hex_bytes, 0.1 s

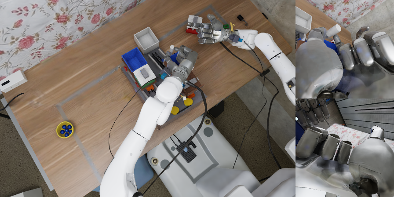R 209 840 518, -44 -84 -32, 87 -49 10, 67, tips -71 -123 238, -67 -203 238, -29 -143 139, -8 -143 134, 11 -149 126. L 104 916 433, -47 28 84, 87 -2 50, 22, tips -63 151 219, -62 182 221, -33 153 124, -12 156 120, 8 161 112. Camera 1205, 0 97 24, 100 0 0

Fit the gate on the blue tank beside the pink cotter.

7CC7C67399468B17A34558008008008008008008008008008008008008008008008077FE7A280180A7FFAB57F67EE8057F6818806800800800800800800800800800
